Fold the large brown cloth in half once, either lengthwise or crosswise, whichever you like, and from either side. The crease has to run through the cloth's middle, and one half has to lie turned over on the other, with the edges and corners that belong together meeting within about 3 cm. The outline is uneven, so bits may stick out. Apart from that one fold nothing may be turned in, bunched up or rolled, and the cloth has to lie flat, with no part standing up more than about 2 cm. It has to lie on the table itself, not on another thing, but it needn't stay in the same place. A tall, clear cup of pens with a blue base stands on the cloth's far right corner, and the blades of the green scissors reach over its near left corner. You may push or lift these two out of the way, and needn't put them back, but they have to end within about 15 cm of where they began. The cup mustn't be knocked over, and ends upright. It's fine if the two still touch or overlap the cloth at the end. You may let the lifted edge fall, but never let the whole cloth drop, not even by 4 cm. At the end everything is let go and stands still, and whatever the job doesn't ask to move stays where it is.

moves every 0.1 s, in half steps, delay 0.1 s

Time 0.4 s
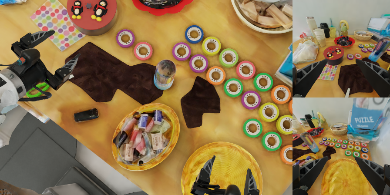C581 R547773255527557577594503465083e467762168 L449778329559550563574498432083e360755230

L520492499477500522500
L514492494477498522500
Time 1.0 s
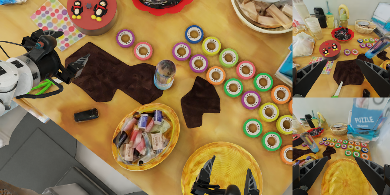C581 R547773255527557577594503465083e467762168 L455776327550570551575493435083e358759262

L477514465458504554500e501348782
L465516470460502558500e512314767
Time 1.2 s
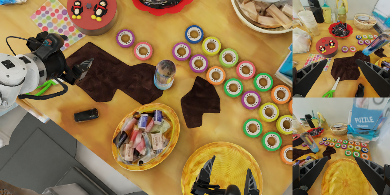C581 R547773255527557577594503465083e467762168 L458776324548576543574491433083e359755277

L446518482464496559500e523312717
L436514501472490551500e523342646
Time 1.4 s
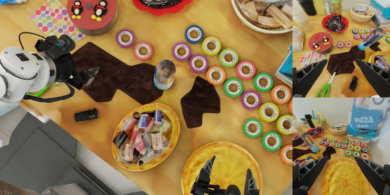C581 R547773255527557577594503465083e467762168 L460777319540586532571492430083e360743297

L451504509480490539500e526382590
L483498506487494523500
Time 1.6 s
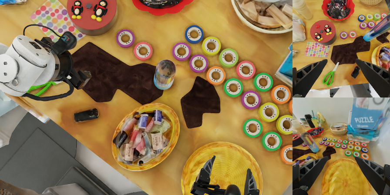C581 R547773255527557577594503465083e467762168 L454779318524594523574498433083e363729310

L500498492486498515500
L500498497490498510500
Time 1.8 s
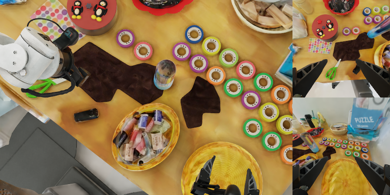C581 R547773255527557577594503465083e467762168 L452779317517597518575500434083e366723315

hold
hold
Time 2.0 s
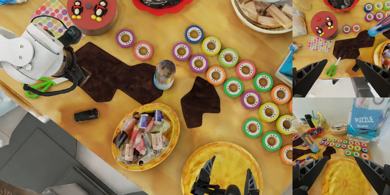C581 R547773255527557577594503465083e467762168 L452779317514598516576500435083e368720317

hold
hold
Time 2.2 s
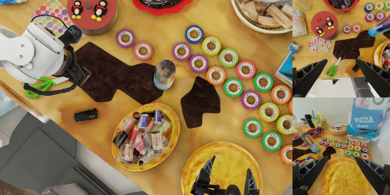C581 R547773255527557577594503465083e467762168 L452779317513598516576500435083e368720317

R487502518500494500500 L494512497500508500495
R473502535501488499500 L488526495500516500495
R457504558501480499500 L477544490500526500488
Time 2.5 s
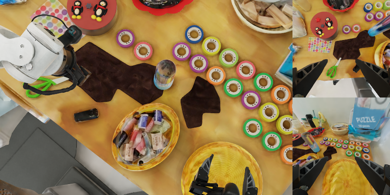C581 R545773257525557578595503468083e468762168 L452780318514598516573500432080e367720317

R448506571501476499500 L473552488500532500490e461480489
R442506577503474497500 L467556486497532503485e464480489
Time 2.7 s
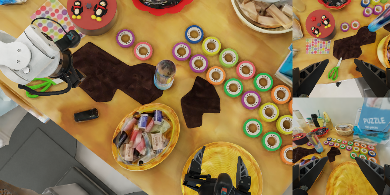C581 R540774264519557580597503475083e469763168 L450785317516598515566500425073e363719315

R442506577503474497500 L470552491499534501489
R442506577501472499500 L470556488499534501485
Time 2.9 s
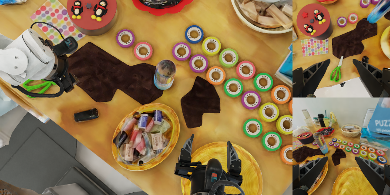C581 R534774271512556582599502484083e472764170 L447790316518598512556500417064e360717314

R444504579501472499500 L466558487499532501489
R442504577501474499500e527514544 L470550488499526501488
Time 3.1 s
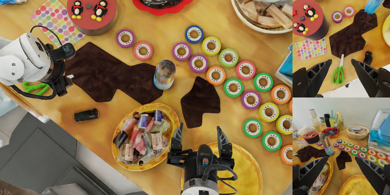C581 R528775279504556583600502494083e475764172 L444796315520598510545501411054e356718312

R442504577503474497500e523512549 L474542490497522503492
R447502569504476498500 L483530492499516501493
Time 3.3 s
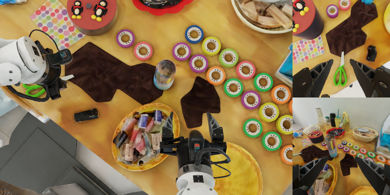C581 R522776287497556583600501503083e478766176 L442800314520598508536501407047e354718310

R457504555501480499500 L486522495499508501500e499484504
R473504538500488500500 L493510496e503482508
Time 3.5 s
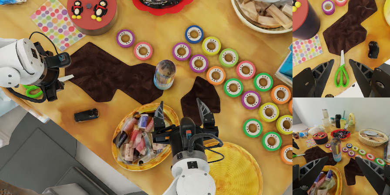C581 R517776293491555583599500511083e480766180 L440803313520598507531500405043e354717310

R481500526500492500500 L496500504
R491500513
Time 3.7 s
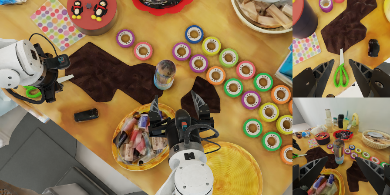C581 R515776297488555583599500514083e482767182 L440804313520598506530500405042e354716311

R496500504
hold
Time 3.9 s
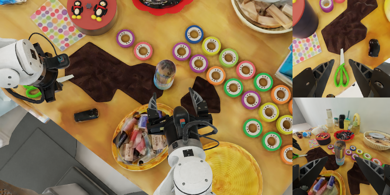C581 R514776298487554583599500516083e482767183 L440804313520598506530500405042e354715311

hold
R496512516 L499508499
R493524531 L499516499
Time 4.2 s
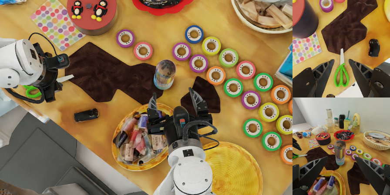C581 R514777298487555583599500516083e482767184 L440804314520598507530500405042e354715311

R488530546 L496524496499500501495
R485534552 L495528493499500501495
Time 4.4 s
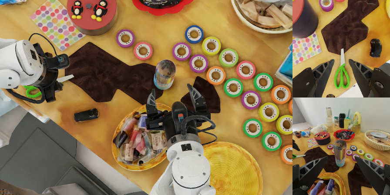C581 R513780302487555583599500516083e482767186 L440806314520598507531500405041e354716311

R486532550500498500494 L497526494499500501495
R490528546500498500494 L496522496e509496508
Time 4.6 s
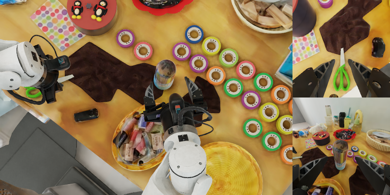C581 R512783307487555582599500516082e481768189 L439808313520598507531500405038e354717311

R496520534 L499516499e509492508
R494514527e488502525 L500510503
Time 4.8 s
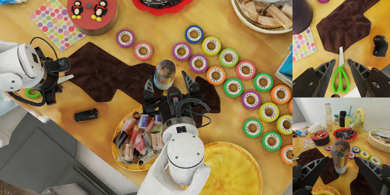C581 R511786311486555582599500516078e481768192 L439811313519598506531500405036e355716312

R496510519e488502519 L501508501
R496504513 L500506500
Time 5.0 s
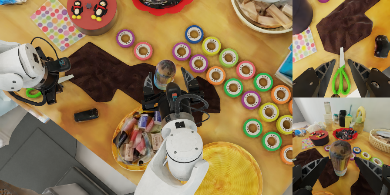C581 R511788313487555582599500516078e480768195 L439811313520598506531500405036e356716312

R500502506501500501460 L500504497500500500472
R499498504503500500460 L500502497500500500472
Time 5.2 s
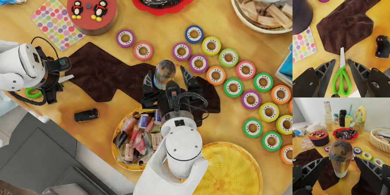C581 R510788314486555582599500516071e480768196 L439812313520598507531500405030e356716312

R500498503500500500474 L498502496500500500484
R501500501500502500489 L500502497500500500495
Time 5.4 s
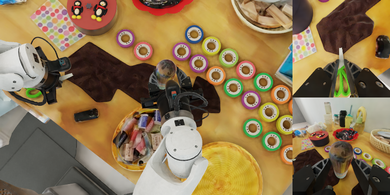C581 R510788314486555583599500516050e480768196 L439812313520598507531500405014e356716312

R500500500500500500489 L500502497500500500495
R499500501500500500489 L500500497500500500495
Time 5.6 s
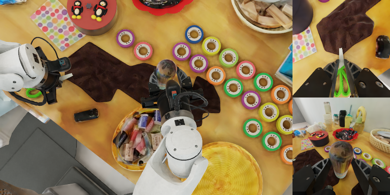C581 R510788314486555583599500516050e480768196 L439812313520598507531500405013e356716312

R500488500 L500496497
R500476500 L500490497
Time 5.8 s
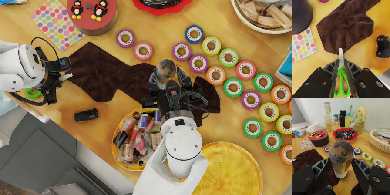C581 R510788314486555583599500516050e480768196 L439812313520598507531500405013e356716312

R500478503 L500492500e502486504
R501488501 L502494504e503488506
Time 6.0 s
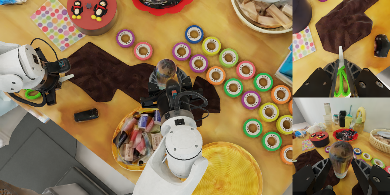C581 R510786314486555582599501516050e480768196 L439811312519598506531500405013e356716312

L502496504
hold
